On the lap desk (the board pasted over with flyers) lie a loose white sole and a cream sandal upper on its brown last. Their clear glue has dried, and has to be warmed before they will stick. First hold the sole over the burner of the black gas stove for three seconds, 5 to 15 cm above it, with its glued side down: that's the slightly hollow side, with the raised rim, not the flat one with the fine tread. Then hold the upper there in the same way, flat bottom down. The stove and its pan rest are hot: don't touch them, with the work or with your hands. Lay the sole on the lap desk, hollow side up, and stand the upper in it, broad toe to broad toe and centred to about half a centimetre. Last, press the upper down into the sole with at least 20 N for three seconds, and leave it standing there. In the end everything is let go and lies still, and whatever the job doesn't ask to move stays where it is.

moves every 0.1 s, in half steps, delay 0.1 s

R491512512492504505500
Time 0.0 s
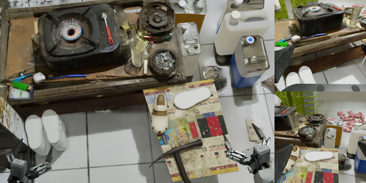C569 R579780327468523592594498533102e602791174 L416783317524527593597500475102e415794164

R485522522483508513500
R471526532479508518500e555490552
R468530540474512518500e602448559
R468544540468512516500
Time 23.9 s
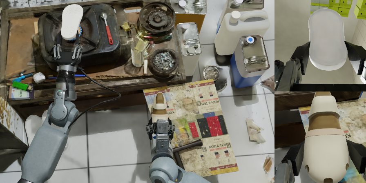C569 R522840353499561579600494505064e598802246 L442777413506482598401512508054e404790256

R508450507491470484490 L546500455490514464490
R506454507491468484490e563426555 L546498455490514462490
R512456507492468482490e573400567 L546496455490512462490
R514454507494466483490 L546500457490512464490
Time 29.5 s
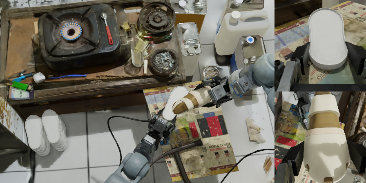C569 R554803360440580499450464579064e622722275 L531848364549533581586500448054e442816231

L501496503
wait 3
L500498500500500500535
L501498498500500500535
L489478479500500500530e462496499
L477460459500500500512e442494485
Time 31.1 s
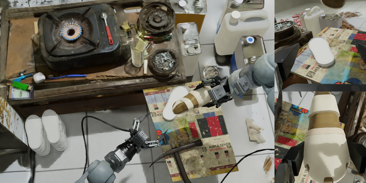C569 R554803360440580499450464579064e622722275 L518817345574512566563519425088e407805226

L509422488529526498500
L519426494529526498500
L517456506522516499500e511502523
L512492509511508500500e517508513
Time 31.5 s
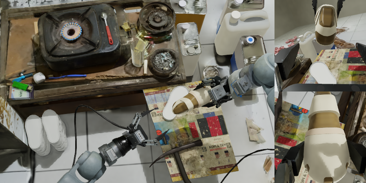C569 R554803360440580499450464579064e622722275 L521803343584499554551533420088e403802230

L514502507505504498500
L512500509506504500500
L515498506506506500500
L514498507506506500500
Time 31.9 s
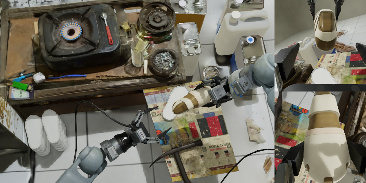C569 R554803360440580499450464579064e622722275 L523803345586496550548536420088e406803233

L511500504
L504500501
hold
hold
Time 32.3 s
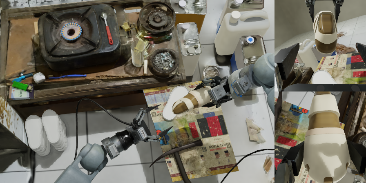C569 R554803360440580499450464579064e622722275 L524803345587495549547537420088e408803236

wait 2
L522500510
L540500523
L557498531
L558502538498496499500
L543502529
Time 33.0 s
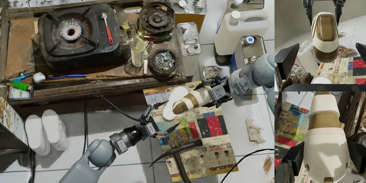C569 R554803360440580499450464579064e622722275 L535802351587495550548537420088e414805241

L533504521
L531504526
L527500519
L513502511
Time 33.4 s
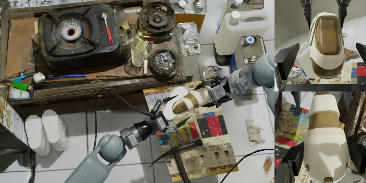C569 R554803360440580499450464579064e622722275 L541802355587495550548537420088e420806245

L504504508499498502460
L505502504499500502460
L504500501500500500460
L502500501500500500460
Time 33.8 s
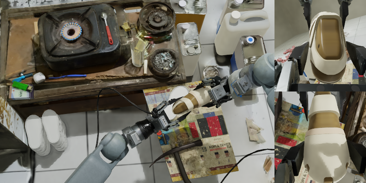C569 R554803360440580499450464579064e622722275 L542802356587496550548537420054e422806246

L500500500500500500460
L500500500500500500460
R500500500500500500538 L500500500500500500460
R500498500500500500538
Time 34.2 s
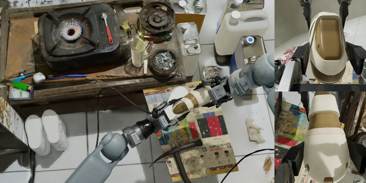C569 R554803360440580499451464579067e622722274 L542802356587496550548537420054e422806246

R517478500500500500533
R535462498500500500515
R547448500503500492500
R548446496501498485500
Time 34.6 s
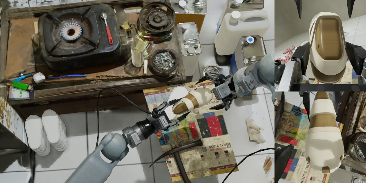C569 R559796359441581499450465579100e623720273 L542803355587496550548537420054e421806246

R527464497502498490500
R520478492502498484500 L473490516496490500490
R525486477500494470500 L447486529489482500490
R511486483501494481500 L461486520494488500490
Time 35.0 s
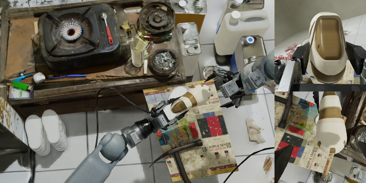C569 R566790357453588499443471577100e623715271 L537802359583498555553534422054e420806245

R498500482499494485460 L464486517494490500490
R503516475499496480460e492470499 L451488523489484500490
R494514475499494478460e489462500 L434482533490480498490
R497516473499494478460 L438480528490480498490
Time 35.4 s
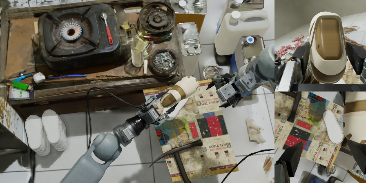C569 R565790354464593498438478575060e622710271 L527799364577502564561529426054e417806243

R494518475499494478460 L438482528490480498490
R492520476499492478460 L438480528490482498490
R491518478499492480467e474464512 L440482531490480498490
R494516481498494482481e472460511 L437480532492480499490
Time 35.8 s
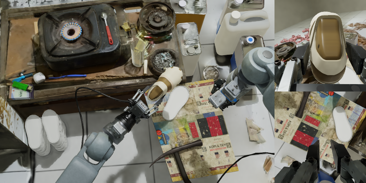C569 R564793349478597496432487572005e620705272 L514796370567507574571524434054e415805241

R499514485497496484495 L440482529490480498490
R499514487499498487500 L437482532490480498490
R501510492499498491500 L440482531492480497490
R501504496e485474501 L439482533492480497490
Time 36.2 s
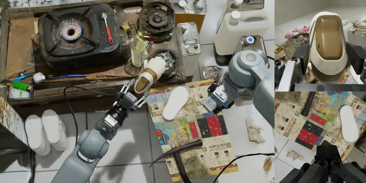C569 R563795347486599495430494571000e616700273 L501793376555512583580519444054e415805241

R505502498e485470499 L443482534492480497490
R509502499 L442480536492478497490
R504504500 L443478539493478495490
L444478537493480495490
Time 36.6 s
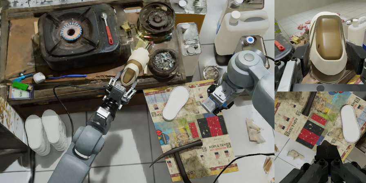C569 R563795347487599495430494571000e614697273 L488790383542517589589514456054e417806242

Re487478500 L441480538492480497490
Re485474499 L440482542494478498490
R506498502 L442482542495478496490
L444486541493480495490e503486531
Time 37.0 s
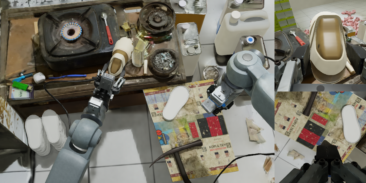C569 R563795347487599495430495571000e613695273 L476787391528521594595510469054e420805246

L442484542495478496490e496480535
Re486476497 L439484544496478499490
Re484474498 L444490541494480498490
L445488544495478496490
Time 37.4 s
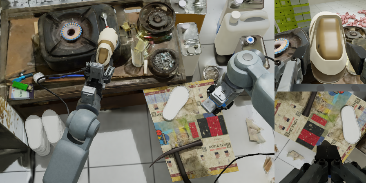C569 R564795347487599495430495571000e612693273 L464785399514524596599506484054e422803253

L443486545495478496490e501474543
L445488544495478496490e492466546
L440486546496478500490
Re486480497 L446488548496478499490
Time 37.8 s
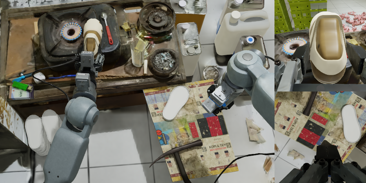C569 R564795347487599495430495571000e611692273 L452782407498528596600504501054e424799261

Re485478499 L449490547497478497490
L444490548497478497490e499462544
L447490545497480497490e488456545
L452488538497482501490
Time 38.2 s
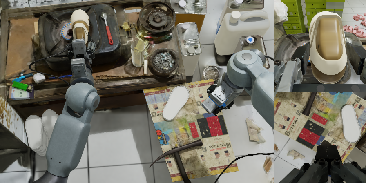C569 R564795347487599495430495571000e609690273 L442780416485530594599501516054e427793269

L466492530498486499490
L485496518500494500490e485474518
Re488484498 L482494515500496500490e467470514
Re488482498 L476494514
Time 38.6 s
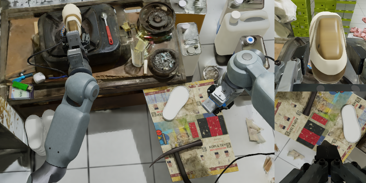C569 R563795347487599495430494571000e609689273 L438780420479532593598500522054e426788273

L479492516
L484496513502498501490
L485498512e475474510
L488498510500498500490e470468512
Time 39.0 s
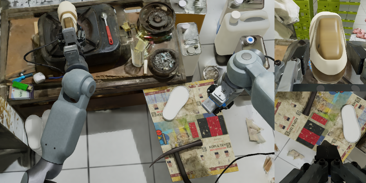C569 R564795347487599495430495571000e608688273 L435779423479531593597499523054e422784275

L481492510
L485492512
Re492488499 L491496507
Re492488499 L493498502e492490504
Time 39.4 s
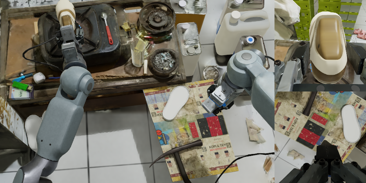C569 R563795347487599495430494571000e607687273 L433779424477531592597500524054e419781276

Le492490504
L496496500
L497494501
L497494501
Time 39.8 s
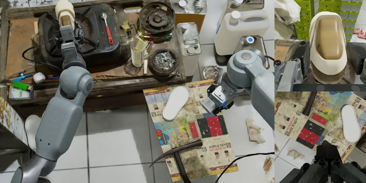C569 R564795347487599495430494571000e607687273 L433779424478532592597500524054e418780276

L497496501
hold
hold
hold
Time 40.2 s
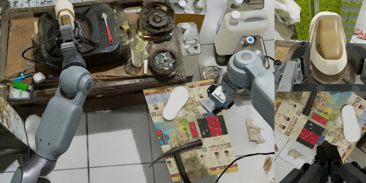C569 R564795347487599495430495571000e607686273 L432778424477531592597500524054e418780277

hold
hold
hold
hold
hold
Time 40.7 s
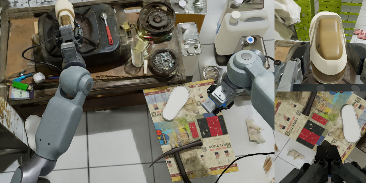C569 R564795347487599495430494571000e606686273 L432778424477531592597500524054e418780277

hold
hold
hold
hold
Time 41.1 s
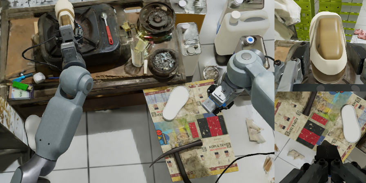C569 R564795347487599495430494571000e606686273 L432778424477531592597500524054e418780277

hold
hold
hold
hold
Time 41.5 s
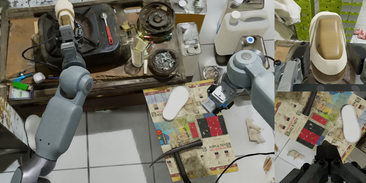C569 R564795347487599495430494571000e606686273 L432778424477531592597500524054e418780277

hold
hold
hold
hold
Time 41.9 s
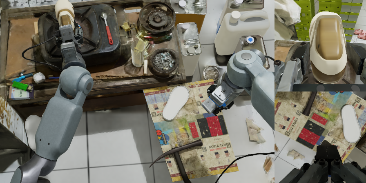C569 R564795347487599495430494571000e606686273 L432778424477531592597500524054e418780277

hold
hold
hold
hold
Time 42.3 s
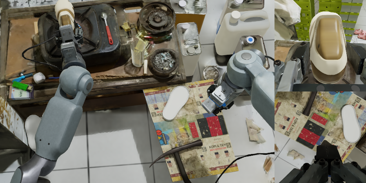C569 R564795347487599495430494571000e606686273 L432778424477531592597500524054e418780277

hold
hold
hold
hold
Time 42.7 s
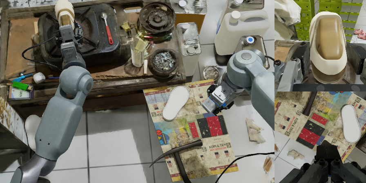C569 R564795347487599495430494571000e606686273 L432778424477531592597500524054e418780277

hold
hold
hold
hold
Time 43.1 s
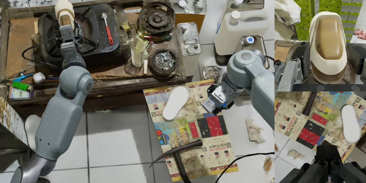C569 R564795347487599495430494571000e606686273 L432778424477531592597500524054e418781276

L523500483500502500490
L545502463497508501490
L564506453496514499490
L560504452498512499490e473508480
L558504451498512499490e468500482
